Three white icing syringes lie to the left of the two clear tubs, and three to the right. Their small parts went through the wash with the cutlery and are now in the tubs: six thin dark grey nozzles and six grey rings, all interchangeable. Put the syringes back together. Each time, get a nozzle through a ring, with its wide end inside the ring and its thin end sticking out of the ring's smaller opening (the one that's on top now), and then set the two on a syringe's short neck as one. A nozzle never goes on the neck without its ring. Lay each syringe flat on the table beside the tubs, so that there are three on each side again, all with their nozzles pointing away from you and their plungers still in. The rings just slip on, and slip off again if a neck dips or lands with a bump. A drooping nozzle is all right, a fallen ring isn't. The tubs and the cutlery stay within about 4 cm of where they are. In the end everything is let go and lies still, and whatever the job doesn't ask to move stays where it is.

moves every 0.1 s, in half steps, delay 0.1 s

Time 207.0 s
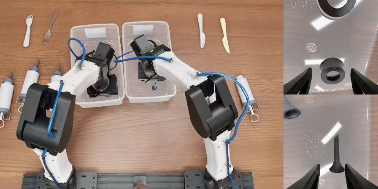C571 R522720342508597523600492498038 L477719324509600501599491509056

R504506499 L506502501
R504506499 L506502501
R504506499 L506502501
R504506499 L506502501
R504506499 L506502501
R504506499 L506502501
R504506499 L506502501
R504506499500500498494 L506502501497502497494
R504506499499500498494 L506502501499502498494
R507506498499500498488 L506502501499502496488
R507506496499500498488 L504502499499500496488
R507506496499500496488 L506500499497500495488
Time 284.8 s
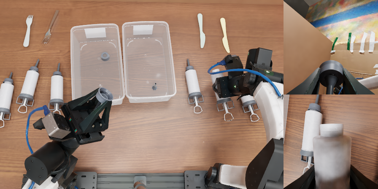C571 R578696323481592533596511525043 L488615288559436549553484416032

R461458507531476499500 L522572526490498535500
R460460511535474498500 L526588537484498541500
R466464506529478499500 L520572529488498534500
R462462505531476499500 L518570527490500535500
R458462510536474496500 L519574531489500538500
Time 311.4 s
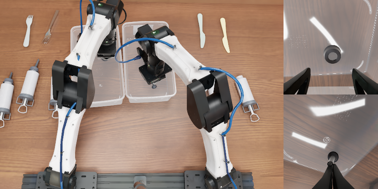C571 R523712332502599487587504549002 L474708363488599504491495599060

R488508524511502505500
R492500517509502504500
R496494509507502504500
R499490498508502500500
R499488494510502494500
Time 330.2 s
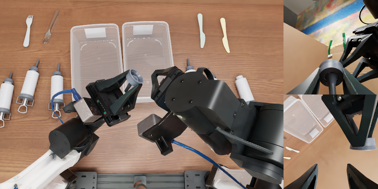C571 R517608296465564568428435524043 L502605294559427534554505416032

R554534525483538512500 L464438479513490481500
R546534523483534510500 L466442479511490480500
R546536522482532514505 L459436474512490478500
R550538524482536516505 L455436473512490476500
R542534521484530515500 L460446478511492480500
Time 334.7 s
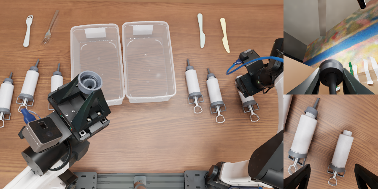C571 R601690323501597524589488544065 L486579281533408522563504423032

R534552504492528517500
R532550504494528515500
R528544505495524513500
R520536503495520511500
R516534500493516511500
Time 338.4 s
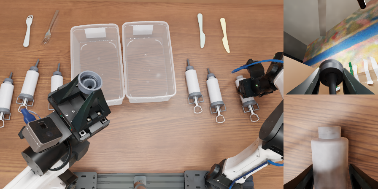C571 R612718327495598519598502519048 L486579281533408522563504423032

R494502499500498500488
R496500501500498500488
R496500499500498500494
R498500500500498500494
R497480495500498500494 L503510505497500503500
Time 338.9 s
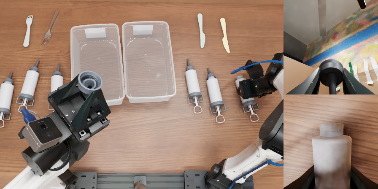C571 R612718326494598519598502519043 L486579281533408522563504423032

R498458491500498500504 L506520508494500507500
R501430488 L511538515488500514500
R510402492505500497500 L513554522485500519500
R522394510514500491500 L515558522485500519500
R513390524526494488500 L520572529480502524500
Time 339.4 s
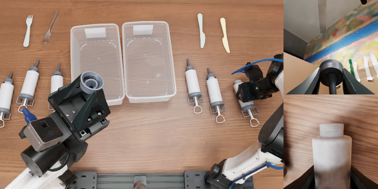C571 R609713320490599511598508519043 L486582282536410526564504423032

R493396519529488491500 L523588534476502531500
R488410514527488492500 L520580529479502528500
R472422514530484495500 L519580525479504526500
R454436511532478495500 L522590530476504529500
R454448510530478497500 L518584527479502528500
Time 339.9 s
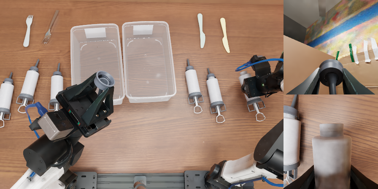C571 R606700323494596526597500524043 L490595288550422537563504423032

R450450511532476495500 L520588528479504528500
R448452512534476496500 L518592527478504530500
R450456511530478497500 L518590527477504527500
R448454512532478497500 L517592525477504527500
R445456513536476496500 L515596524476504529500
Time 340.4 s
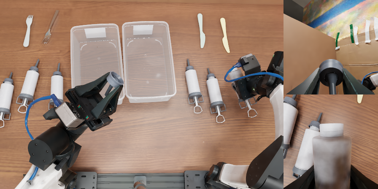C571 R596694325491590542592492537043 L493609294563439547562504422032

R451460509532478497500 L513588524479504526500
R449460508532478497500 L513590524479504528500
R446460511533476498500 L514598526476504531500
R449464508530478497500 L513596524479504528500
R447460508532478497500 L509594521481504528500
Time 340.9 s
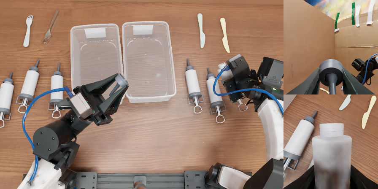C571 R585690328485580558586482548043 L496624300574458553560503420032

R444460509533476498500 L510604527476504531500
R453462505530478497500 L509594523479504528500
R448462504532476497500 L507594520478504530500
R441460506536474496500 L507600522477506534500
R452464503527480498500 L504576515483504527500
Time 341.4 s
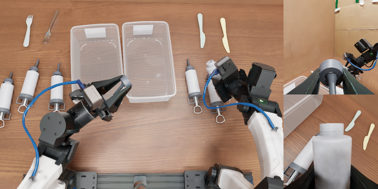C571 R574686330476567570578470555043 L498640305580481557558500418032

R448464502529478499500 L503562513488506526500
R441462506536476496500 L503556513488506526500
R427460503542470498500 L500550516488506524500
R424460498542468498500 L501536515493506521500
R425462496540468497500 L498516508499504514500
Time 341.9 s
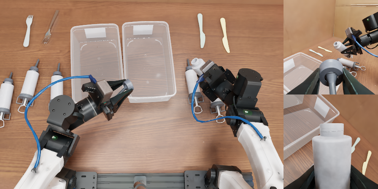C571 R560682333463549579567455559043 L499655309583505555555495417032

R423462496540468497500 L499506504502504511500
R421462493540470497500 L498500501505502505500
R422466491538470497500 L497498503
R422474489536472496500 L497498503
R424478490536472496500 L497498503
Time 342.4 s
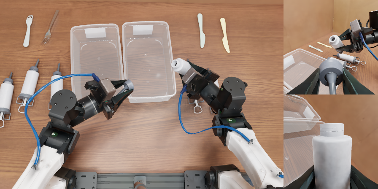C571 R542674332445524580554437556043 L500658309584510553554497416032

R450488492522482495500 L495496503
R451488490520484495500 L496496501
R443478490528484496500 L498496501
R445478491526486496500
R453488491517492496500
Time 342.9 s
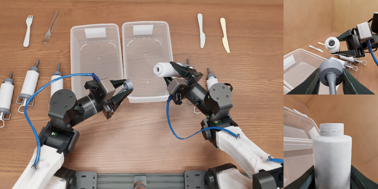C571 R527669329431509572544426551043 L499658310584510554554498416032

R459484490515496497500
R465482493513500497500
R476486498511504498500
R492486506509506498500
R496488507507508498500
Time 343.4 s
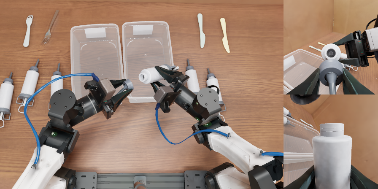C571 R516668325425504566539422549043 L499657310584510553554499416032

R497488505504510499500
R493488502504510499500
R497486505504510499500
R499486504504510499500
R499482504504510499500
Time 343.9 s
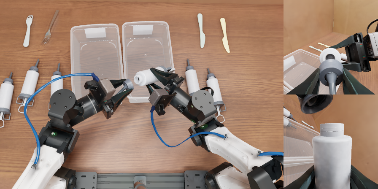C571 R513668323425504566538422549043 L499657310584510554554499416032

R499480504506510499500
R506476508508510502500
R510474509508510502500
R512474511508508502500
R512474509508508502500
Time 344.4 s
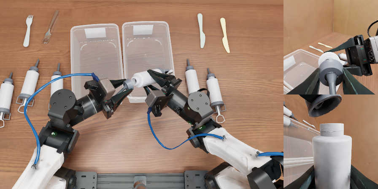C571 R511669322426506566538422549043 L499657310584510554554499416032

R510474509508508502500
R510474509508508502500
R508478508506506501500
R506486508
R502490507
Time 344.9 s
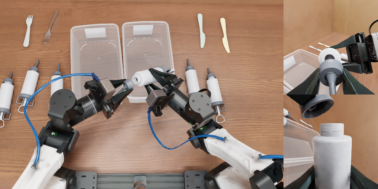C571 R512667322427504568539421547043 L499657310584510554554499416032

R501490504
R499490504
R499490504
R500490502
R498490501
R498492501
R498496501
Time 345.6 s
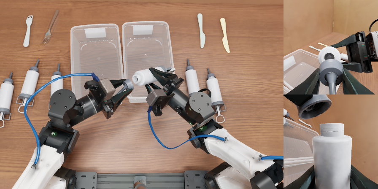C571 R512666323427504569540421546043 L499657310584510554554499416032

hold
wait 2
R499498496500500498500
R500496492501502496500
R493494488
R485490486
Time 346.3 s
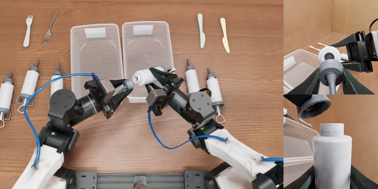C571 R512666322428504569539420546043 L499657310584510554554499416032

R481494485
R484496490
R491494496
R495496497
R493496494
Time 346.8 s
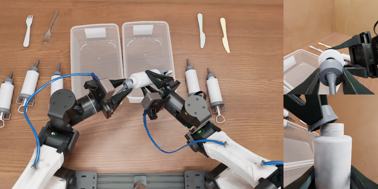C571 R509665320428505570539420545043 L499657310584510554554499416032

R492500492
R490504491
R490508489
R488512489 L503500497
R489518487 L503504497
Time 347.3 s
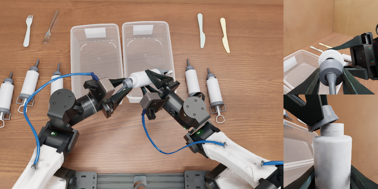C571 R509664320430503572540419543043 L499656310583509555555499416032

R489524487498494500500 L501506494
R489526485496494499500 L503508495
R490526483495492497500 L503508495
R490526483495492497500 L501508494
R490526483495492497500 L501508496
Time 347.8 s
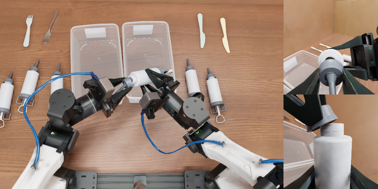C571 R509664321431502573541419541043 L499656311583509555555500417032

R490526483495492497500 L501508496
R490526483495492497500 L501508494
R491522486497492497500 L501508496
R494514492496494499500 L500508498
R497510497 L498506500
R497508497 L498504500
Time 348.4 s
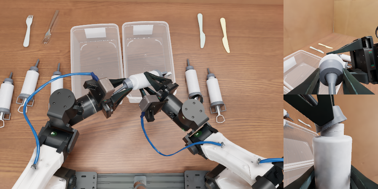C571 R508666319430503571540419543043 L499656310584509554554499416032

R497506497 L498504500
R497504497
R497502497
hold
hold
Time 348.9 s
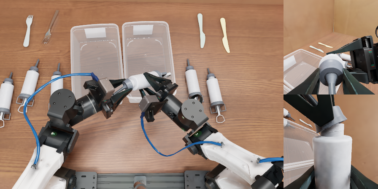C571 R508667319429504571539419544043 L499657310584510554554499416032

hold
R498496500506498491500
R500492500513496482500
R501482502520496476500 L500494502
R502468507529496472500 L501486504
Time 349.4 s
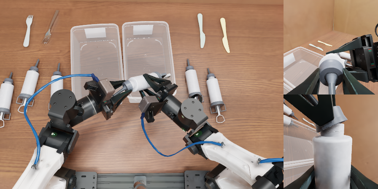C571 R508669319428508569536419546043 L499659310584512554554497416032

R502464509532496471500 L501484504
R500462508532494469500 L501484504
R499462506532494471500 L501484504
R499462504532494471500 L501486504
R499462504531496473500 L501486504
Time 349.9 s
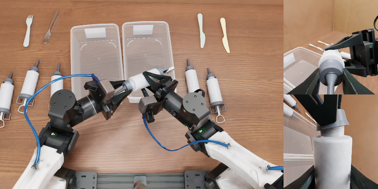C571 R509666320427512568520409538043 L499659310584511554554497416032

R497462503529496474500 L501488504
R499464504526496478500 L499490504
R501466506524498479500 L499490504
R508474508517502488500 L499490504
R512478511514504495500 L499492504
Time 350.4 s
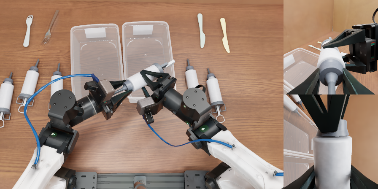C571 R508662319426515565506404529043 L499658309584510553554498416032

R512484509509504498500 L499494504
R510486509509504498500 L499496504
R510488509509504498500
R510488509507506498500
R510492509507506496500
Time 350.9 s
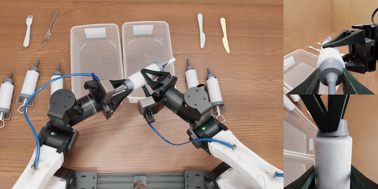C571 R508661320425513565506404527043 L499657310584510553553499415032

R510492509507506496500
R508492508505506497500
R506494508502504499500
R507496506
R505496505
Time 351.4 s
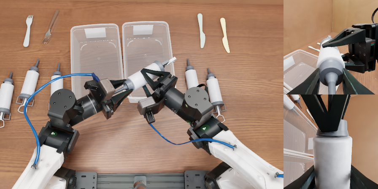C571 R508660320426513565505403525043 L499657309585510553553499415032

R503496505
R503496505
R503496505
R503496503
R503498503
R503498503
R503498503
R503498503
R503498503
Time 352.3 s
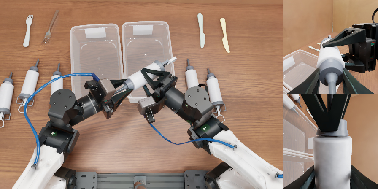C571 R508660320426513566504403524043 L499657310584510553553499415032

hold
hold
hold
hold
L500504498498500500530
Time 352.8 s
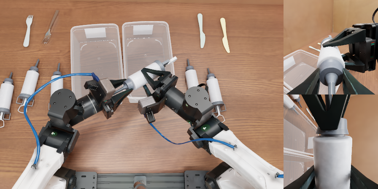C571 R508660320426513566504403524043 L499657310584510553553499416032

L500504498498500500530
L501504496498502501516
L502504492
L504504493
L502504492
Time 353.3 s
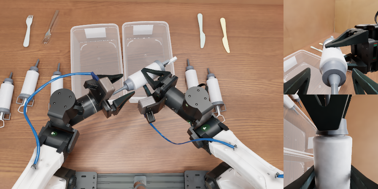C571 R508660320426513566504403524043 L499657311583510555555499417060

R503496503499500506500 L485504484
R509494506493500511500 L469504474
R512494509490500516500 L453504464
R513494507487498519500 L449514455500506500500
R511496505484498523500 L445524446498508501500
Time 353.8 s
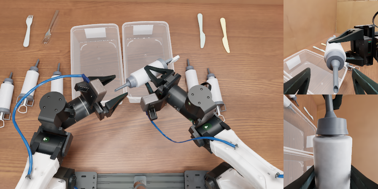C571 R511659322427511567509404525043 L492654308582509557557500418060

R511502505482496522500 L443528439496512501500
R511506505480496522500 L448522442498512501500
R511512505478496521500 L458518444500516500500
R519520505473498524500 L483514459502516500500
R527528507467500525500 L501508471504518499500
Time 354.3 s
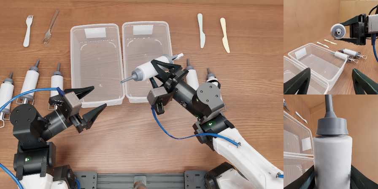C571 R514655324426504568523408530043 L479655300580510559559498420060

R547542509459504525500 L509506482502514499500
R560546508454508528500 L505508489500508498500
R568550506453512526500 L502510492
R570546501455514526500 L501512494
R550536498466510521500 L501512496
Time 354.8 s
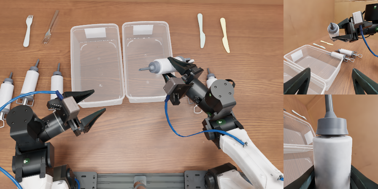C571 R527660329433509573540421546043 L479654297583509555555500416060

R550540496467512519500 L500512498
R558548498463514516500 L500512500
R554544499468514513500 L500508500
R554540499470514513500 L500506500
R558542498468516515500
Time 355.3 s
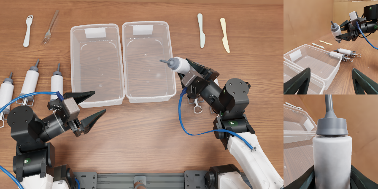C571 R541666330442519579553435555043 L480656297584509554554499416060

R552536498472514514500
R554532499474514514500
R560530500474516514500
R551522500478514513500
R550518504478514513500
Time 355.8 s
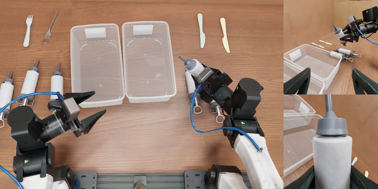C571 R555675330452533582565451558043 L480656297584509554554499416060

R558518506476516515500
R551516508481514512500
R553520509478516513500
R558526508476518515500
R553522509478516513500
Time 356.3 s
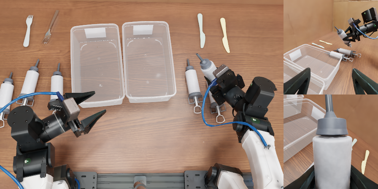C571 R569680330462543582576465554043 L480656297584509554554499416060

R554522507478516513500
R560526506476518513500
R552522506481516512500
R556524507479516511500
R563530505475518510500
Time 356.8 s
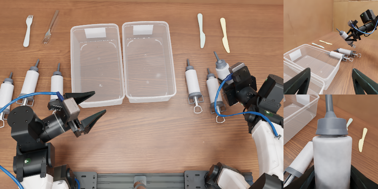C571 R582686329471555578586479547043 L480656297584509554554499416060

R556524507480516507500
R556530505476518505500
R563536503470520503500
R554530505475516502500
R559534504471516499500
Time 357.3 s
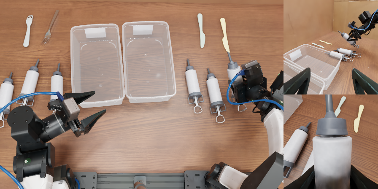C571 R593693328477568570592492537043 L480656297584509554554499416060

R563538503467518498500
R574548501462520497500
R575556498458520496500
R564558497458518494500
R556560497459514492500
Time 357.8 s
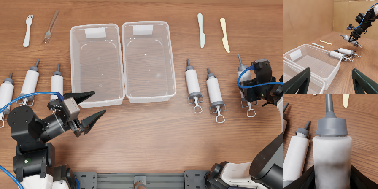C571 R605700327484584553597501526043 L479656297584509554554499416060

R540560497463510491500
R525558498467506492500
R511556498469504492500
R504550499473502493500
R500542502479500495500
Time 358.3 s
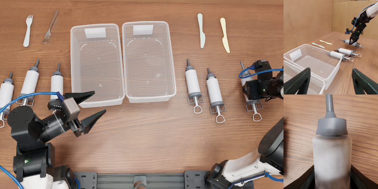C571 R612710326491594533598502520043 L479656297584509554554499416060

R498536501482502498500
R498532501484502498500
R495528503486500499500
R493528502488500499500
R493528502488500499500
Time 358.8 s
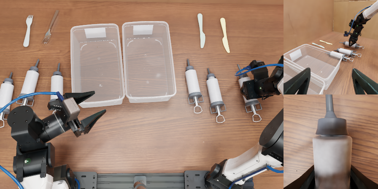C571 R613715326494597525598501520043 L479656297584509554554499416060

R491526502490500500500
R491524502492500500500
R491524502493500502500
R491522502493500502500
R491522502
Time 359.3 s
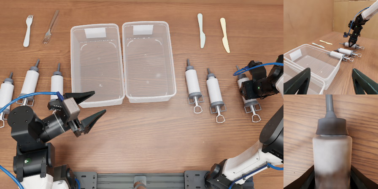C571 R613717325495597522598501520043 L479656297584509554554499416060

R493516504
R493516504
R493516504
R493516504
R493512502
R494510501
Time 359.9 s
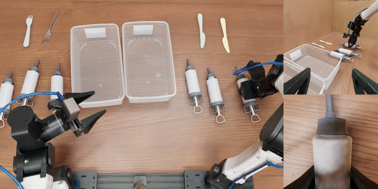C571 R613718326495598521598501520043 L479656297584509554554499416060

R494510501
R494508499
R494508499
R494506499
R495506497
R495506497
R495506497
R495506497
R495506497
R495506497
R495506497
R495506497
R495502497
R495500497
R495500497500498502521
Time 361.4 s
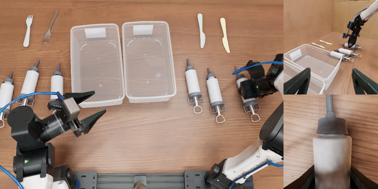C571 R613718326495598520598501519043 L479656297584509554554499416060

R494500499500498502521
R497496497500500500512
R502486499
R505486497
R504486499
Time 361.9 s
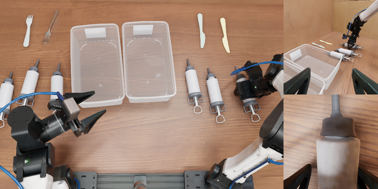C571 R612720326493598519598503520063 L479656297584509554554499416060

R506462493
R507438487
R511406488505500495500
R517382498510500492500
R510388517508500492500
R499404529502500490500
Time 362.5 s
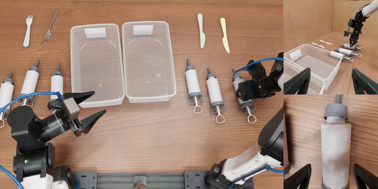C571 R609709321490599514598507520063 L479656297584509554554499416060

R477438544492502492500
R458462556484504490500
R460486556482508491500
R461508552478512490500
R461512550478514488500
